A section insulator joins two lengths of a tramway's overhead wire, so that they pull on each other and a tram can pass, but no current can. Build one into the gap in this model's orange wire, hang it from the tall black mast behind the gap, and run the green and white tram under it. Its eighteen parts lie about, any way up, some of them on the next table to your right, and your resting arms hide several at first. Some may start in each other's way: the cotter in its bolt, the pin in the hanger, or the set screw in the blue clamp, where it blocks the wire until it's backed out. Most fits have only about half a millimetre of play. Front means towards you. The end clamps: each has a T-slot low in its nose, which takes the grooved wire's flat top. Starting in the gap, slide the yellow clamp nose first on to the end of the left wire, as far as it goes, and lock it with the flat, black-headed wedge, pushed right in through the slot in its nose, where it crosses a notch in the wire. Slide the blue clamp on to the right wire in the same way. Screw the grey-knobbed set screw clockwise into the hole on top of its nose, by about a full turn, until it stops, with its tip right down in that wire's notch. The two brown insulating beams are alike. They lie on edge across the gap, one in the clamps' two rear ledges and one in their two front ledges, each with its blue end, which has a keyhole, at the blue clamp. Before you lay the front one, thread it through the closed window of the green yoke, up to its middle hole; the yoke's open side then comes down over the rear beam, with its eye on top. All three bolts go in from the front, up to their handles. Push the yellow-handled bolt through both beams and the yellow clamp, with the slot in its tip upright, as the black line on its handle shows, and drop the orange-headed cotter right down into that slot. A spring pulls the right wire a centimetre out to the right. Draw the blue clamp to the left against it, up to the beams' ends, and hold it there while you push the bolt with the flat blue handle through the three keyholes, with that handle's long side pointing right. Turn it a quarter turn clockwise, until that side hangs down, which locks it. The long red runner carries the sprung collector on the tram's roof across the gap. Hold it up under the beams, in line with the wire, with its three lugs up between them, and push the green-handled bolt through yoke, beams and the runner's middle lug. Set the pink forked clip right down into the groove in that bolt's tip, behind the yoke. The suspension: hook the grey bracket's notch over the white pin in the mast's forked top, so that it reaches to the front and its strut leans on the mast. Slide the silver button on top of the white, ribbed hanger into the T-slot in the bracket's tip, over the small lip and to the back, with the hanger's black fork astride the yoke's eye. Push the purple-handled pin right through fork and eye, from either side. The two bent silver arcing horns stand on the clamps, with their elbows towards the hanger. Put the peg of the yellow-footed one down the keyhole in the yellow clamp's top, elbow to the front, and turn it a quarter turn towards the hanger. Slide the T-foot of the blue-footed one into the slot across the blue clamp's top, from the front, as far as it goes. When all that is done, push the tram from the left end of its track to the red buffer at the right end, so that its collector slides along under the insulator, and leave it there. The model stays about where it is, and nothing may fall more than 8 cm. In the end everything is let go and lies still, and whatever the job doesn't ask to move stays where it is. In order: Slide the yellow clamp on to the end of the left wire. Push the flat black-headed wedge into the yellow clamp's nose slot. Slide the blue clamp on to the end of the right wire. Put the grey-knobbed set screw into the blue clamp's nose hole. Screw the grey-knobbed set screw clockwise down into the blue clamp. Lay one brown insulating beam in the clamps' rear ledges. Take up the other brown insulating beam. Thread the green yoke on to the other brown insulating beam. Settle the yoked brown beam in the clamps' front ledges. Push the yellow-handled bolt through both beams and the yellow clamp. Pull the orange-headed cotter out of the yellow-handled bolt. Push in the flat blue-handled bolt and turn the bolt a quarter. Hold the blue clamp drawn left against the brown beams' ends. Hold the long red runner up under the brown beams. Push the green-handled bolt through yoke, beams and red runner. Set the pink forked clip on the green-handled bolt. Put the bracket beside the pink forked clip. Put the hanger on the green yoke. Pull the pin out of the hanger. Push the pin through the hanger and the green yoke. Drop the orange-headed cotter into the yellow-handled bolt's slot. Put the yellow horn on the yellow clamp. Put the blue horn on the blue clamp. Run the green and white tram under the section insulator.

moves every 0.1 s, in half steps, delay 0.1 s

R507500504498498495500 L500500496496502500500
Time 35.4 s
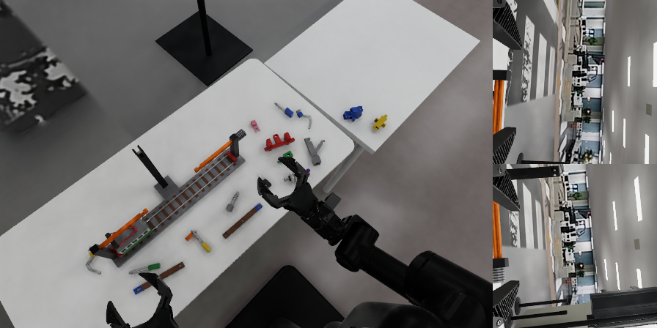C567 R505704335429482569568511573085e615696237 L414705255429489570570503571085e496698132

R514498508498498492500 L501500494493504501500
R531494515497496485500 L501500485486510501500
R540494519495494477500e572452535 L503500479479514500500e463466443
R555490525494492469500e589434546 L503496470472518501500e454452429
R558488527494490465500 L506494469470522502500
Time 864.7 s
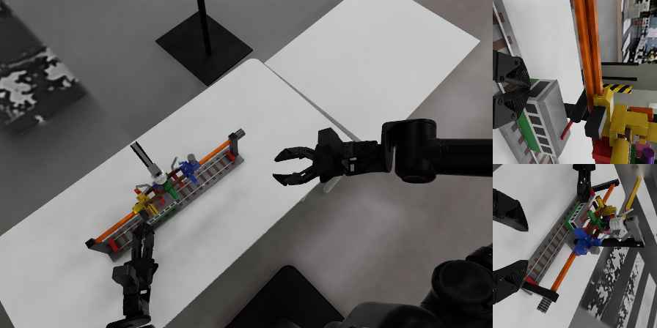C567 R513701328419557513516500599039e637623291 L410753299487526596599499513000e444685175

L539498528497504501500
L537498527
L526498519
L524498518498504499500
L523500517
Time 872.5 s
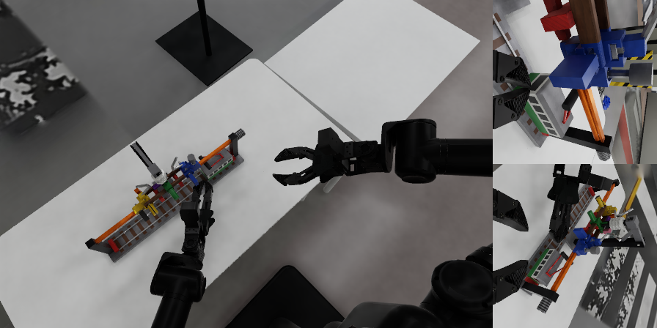C567 R513701328419557513516500599039e637623291 L458746333501537593600499499000e449683196

L484510475
L484510475
L484512480
L483514486
L483514489497494501500
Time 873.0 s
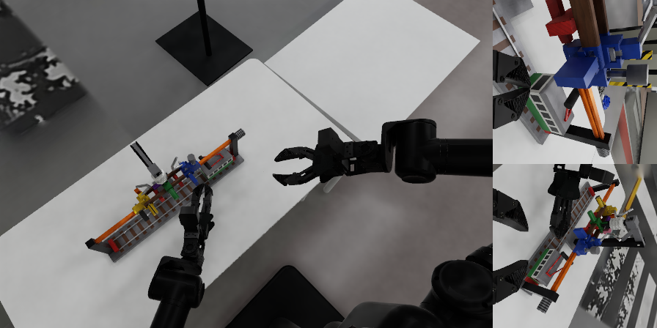C567 R513701328419557513516500599039e637623291 L458745330501537593600499499000e447683193

L483514489497494501500
L485514490
L482514490
L486510492
L491506495
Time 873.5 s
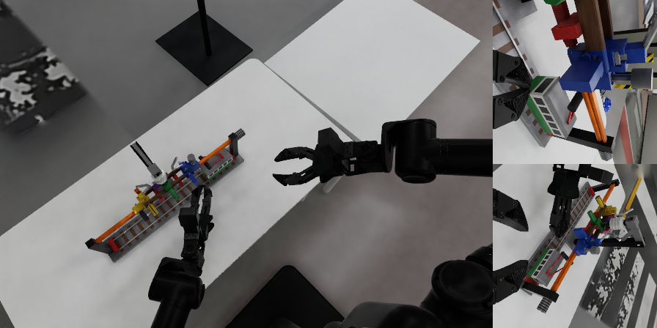C567 R513701328419557513516500599039e637623291 L457747329500538592600499501000e447683193

L495504497
hold
hold
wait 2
L503494490500500500540
L507486479499500502540
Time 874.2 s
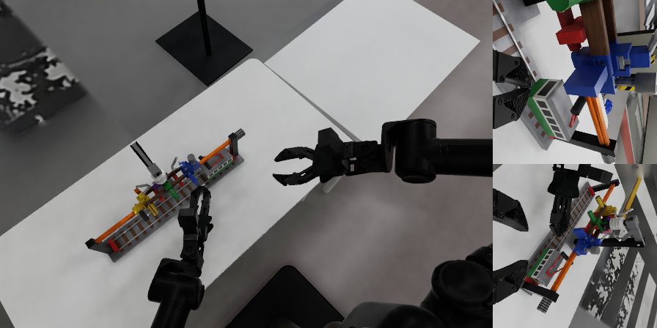C567 R513701328419557513516500599039e637623291 L456747328499539592600499502002e446683191

L519472458500500500535
L531458444500502500518
L536454435500502500507
L538452434
L532464449
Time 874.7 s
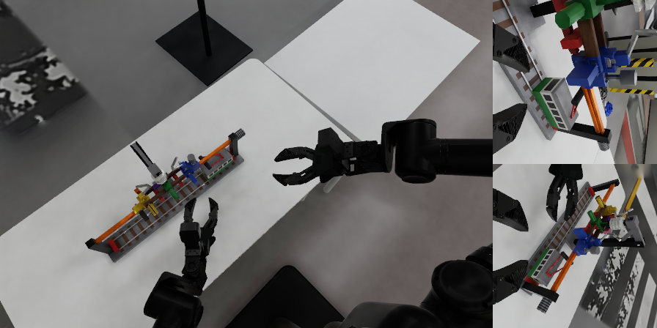C567 R513701328419557513516500599039e637623291 L459739316497539592600500503039e440680181

L525476466
L518488485
L507496495
L505502498
L503502499
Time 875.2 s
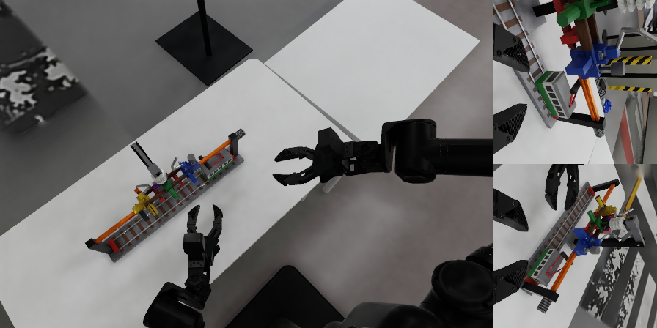C567 R513701328419557513516500599039e637623291 L462735310498539592600500502039e437678175

hold
hold
hold
hold
hold
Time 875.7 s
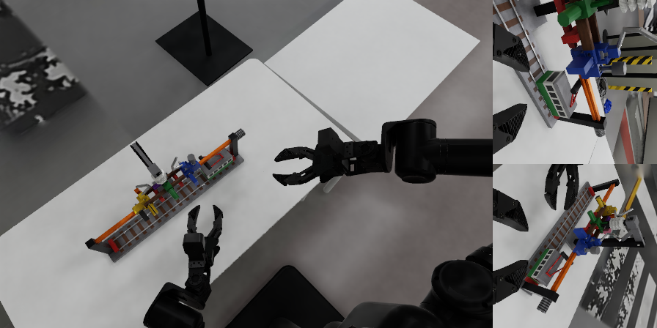C567 R513701328419557513516500599039e637623291 L463735310498539592600500502039e437678174

hold
hold
hold
hold
hold
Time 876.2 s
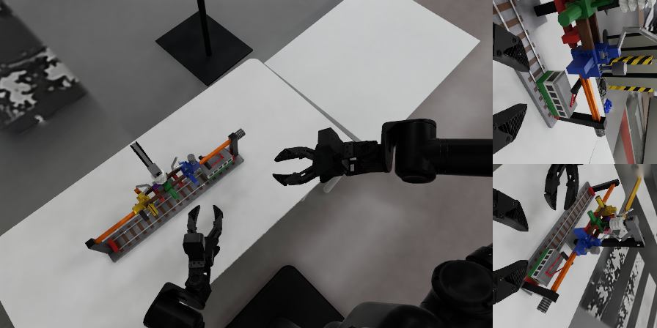C567 R513701328419557513516500599039e637623291 L463735310498539592600500502039e437678174

done
